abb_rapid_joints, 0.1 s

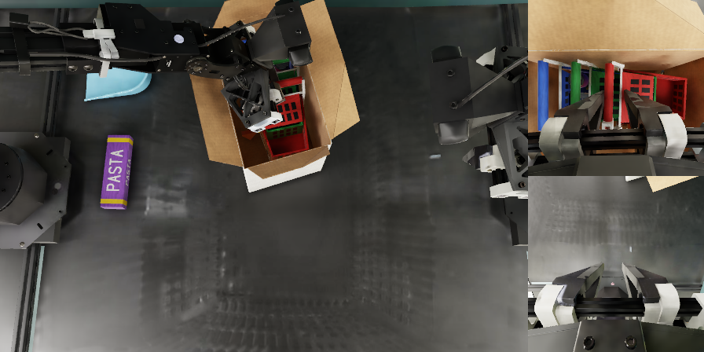R joints -2 -27 22 0 85 -1, 4 -219 278, 1 17 -99, 100 0 1, 25. L joints 18 9 18 -1 32 2, 139 10 135, 14 -48 -86, -96 -28 0, 23. Camera -165 8 802, 24 3 -97, 1 -100 -3
T_ROB_R: MoveAbsJ [-1.8,-27.3,22.5,0.4,84.8,-1.4], vmax, fine, tool0;
T_ROB_R: g_MoveTo 24.7;
T_ROB_L: MoveAbsJ [17.7,8.9,18.0,-0.7,32.4,1.5], vmax, fine, tool0;
T_ROB_L: g_MoveTo 23.5;

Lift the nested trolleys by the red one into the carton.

T_ROB_R: g_MoveTo 26.3;
T_ROB_L: MoveAbsJ [18.4,8.9,17.4,-0.9,32.4,2.1], vmax, fine, tool0;
T_ROB_L: g_MoveTo 23.7;
